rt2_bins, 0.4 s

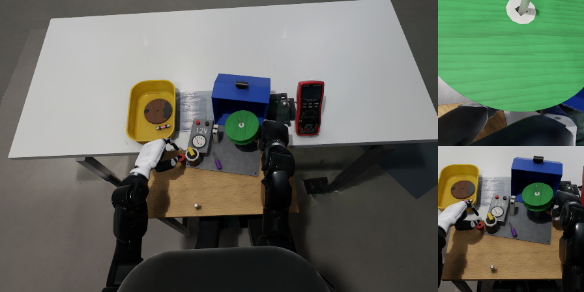R 531 -115 56, 25 29 -92, 95 -24 18, 0, tips -6 98 165, -6 127 173, -16 96 119, -34 97 119, -51 98 109. L 481 145 76, 26 -59 -76, 96 18 20, 16, tips -13 98 169, -14 141 176, 1 103 122, 22 107 121, 38 109 117. Camera 154 -11 853, 40 3 -91, -2 -100 -5

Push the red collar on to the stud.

0 128 128 128 128 128 128 255 128 128 128 128 128 128 128 128 128 128 128 128 128 128 128 130 133 113 123 155 136 196 128 128 128 128 128 128 128 128 128 128 128 128 128 128 128
